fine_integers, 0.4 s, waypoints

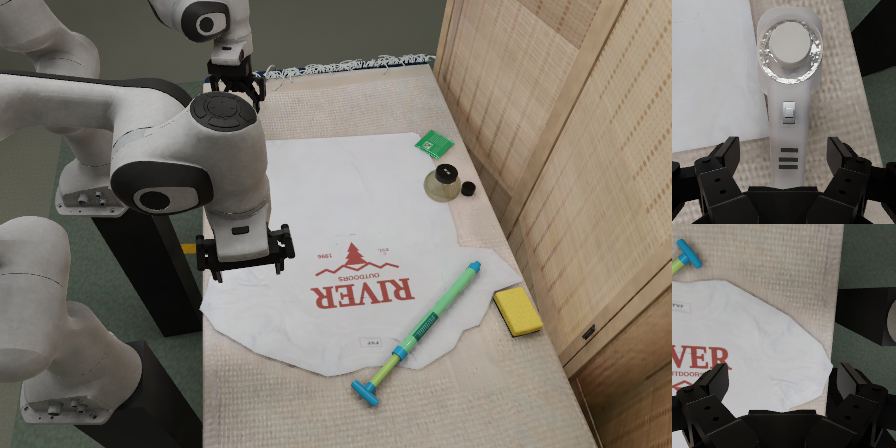R 323 -246 300, -4 -1 -100, -100 -1 4, 85. L 334 368 121, -5 -19 -98, -96 28 -1, 68. Camera 371 -687 995, 12 59 -80, 98 -19 1
32301,-24648,30036,22076,-21854,-283,8493,33360,36767,12127,17849,-23934,1856,6779

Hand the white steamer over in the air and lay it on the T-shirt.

32934,-22799,29517,22238,-22017,-662,8494,32598,35784,6758,17691,-23933,1614,6798
